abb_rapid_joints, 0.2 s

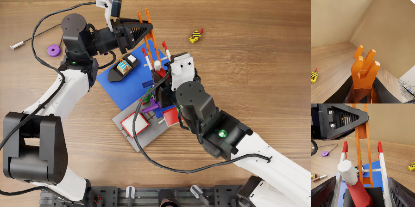R joints 46 71 50 -1 20 16, 318 1 277, 85 39 -36, 37 -92 -13, 63. L joints -7 102 63 37 62 -35, 437 48 300, 36 -93 0, -75 -29 59, 17. Camera 29 21 890, 31 1 -95, -1 -100 -1
T_ROB_R: MoveAbsJ [46.4,70.9,49.8,-1.0,20.0,16.0], vmax, fine, tool0;
T_ROB_R: g_MoveTo 63.1;
T_ROB_L: MoveAbsJ [-7.1,101.6,63.3,36.8,62.0,-34.6], vmax, fine, tool0;
T_ROB_L: g_MoveTo 16.5;

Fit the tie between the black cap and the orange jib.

T_ROB_R: MoveAbsJ [46.2,71.0,49.4,-1.1,19.7,15.8], vmax, fine, tool0;
T_ROB_R: g_MoveTo 22.4;
T_ROB_L: g_MoveTo 11.0;
